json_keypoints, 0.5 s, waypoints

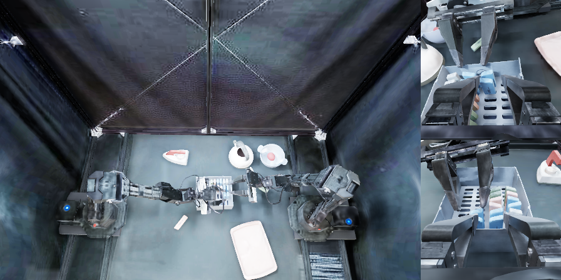R 114 -105 90, -4 93 -37, 100 4 -1, 32. L 80 -68 83, 14 -88 -46, -98 -7 -16, 29. Camera -211 -2 1252, 44 0 -90, 1 -100 1
{"right": {"points": [118.7, -215.9, 135.1, 87.8, -105.7, 90.5, 139.6, -103.6, 90.1]}, "left": {"points": [62.8, 37.8, 138.2, 55.5, -69.4, 79.5, 103.6, -65.9, 87.4]}}

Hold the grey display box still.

{"right": {"points": [117.8, -217.3, 134.2, 86.6, -108.3, 87.0, 139.1, -106.0, 86.6]}, "left": {"points": [62.4, 40.5, 155.3, 55.2, -68.8, 100.3, 103.6, -64.9, 108.4]}}
